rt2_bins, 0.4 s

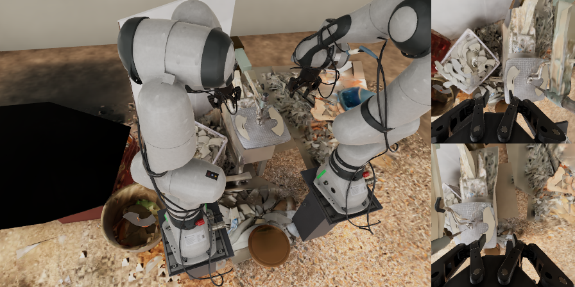R 381 -308 137, 1 12 -99, -10 -99 -12, 69. L 395 28 143, -1 -18 -98, -3 -98 18, 53. Camera -361 316 990, 56 -18 -81, -29 -96 1

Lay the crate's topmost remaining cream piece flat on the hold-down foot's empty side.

1 128 128 128 128 128 128 58 128 128 128 128 128 128 104
